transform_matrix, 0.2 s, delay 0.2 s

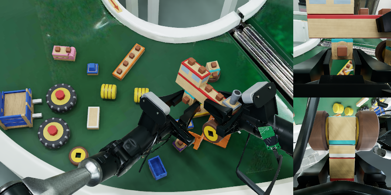R 409 -50 224, 46 81 -36, -74 58 34, 31. L 422 -3 176, 80 -59 -10, -58 -81 11, 31. Camera 10 22 1019, 42 9 -90, 20 -98 0
right matrix: -0.481 -0.744 0.464 0.409 -0.111 0.576 0.810 -0.050 -0.869 0.338 -0.360 0.224; gripper: 0.031
left matrix: 0.147 -0.582 0.800 0.422 0.033 -0.805 -0.592 -0.003 0.989 0.113 -0.099 0.176; gripper: 0.031

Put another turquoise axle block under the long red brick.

right matrix: -0.475 -0.746 0.467 0.409 -0.106 0.575 0.811 -0.050 -0.874 0.336 -0.352 0.227; gripper: 0.051
left matrix: 0.148 -0.581 0.800 0.423 0.034 -0.806 -0.591 -0.002 0.988 0.115 -0.100 0.176; gripper: 0.000
